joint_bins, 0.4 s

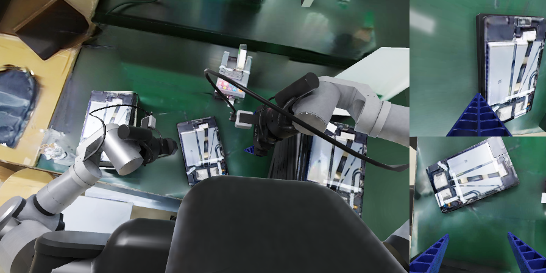R joints -85 -68 87 -113 -100 50 -117, 320 -94 171, -5 43 -90, 99 -5 -9, 85. L joints -10 50 -27 -126 49 74 27, 276 151 71, 21 -33 -92, 25 -89 38, 0. Camera 134 27 895, 24 2 -97, 7 -100 0

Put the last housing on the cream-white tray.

138 160 136 153 143 121 98 237 128 128 128 128 128 128 128 0
